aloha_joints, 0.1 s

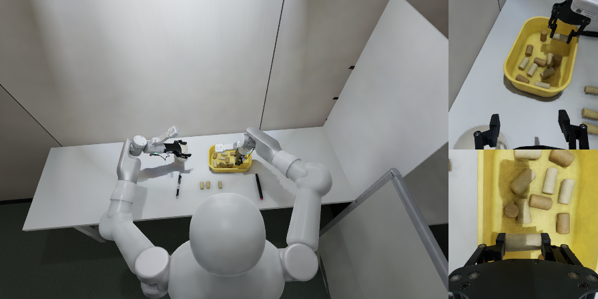R joints 100 19 -118 -61 44 28 53, 575 -94 88, 19 20 -96, 98 0 19, 38. L joints -67 40 52 -58 -29 23 -71, 593 169 187, 27 -77 -58, -95 -33 0, 71. Camera -112 7 1248, 55 -3 -84, -6 -100 -1
[-1.164, 0.705, 0.905, -1.012, -0.512, 0.406, -1.245, 1.00, 1.754, 0.333, -2.061, -1.061, 0.776, 0.483, 0.932, 0.54]

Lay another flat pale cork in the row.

[-1.164, 0.705, 0.905, -1.012, -0.512, 0.406, -1.245, 1.00, 1.793, 0.477, -2.003, -1.403, 0.801, 0.649, 0.659, 0.00]
